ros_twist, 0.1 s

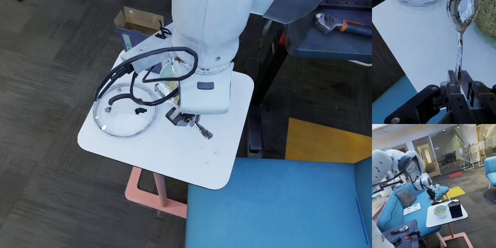R 429 489 120, 5 0 -100, -65 -76 -3, 10. Camera 429 732 573, 3 -45 -89, -100 -7 1

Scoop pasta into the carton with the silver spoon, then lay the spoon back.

twist: {linear: {x: 0.037, y: -0.039, z: 0.045}, angular: {x: 0.09, y: -0.18, z: -0.72}}
gripper: {position: 0.000}
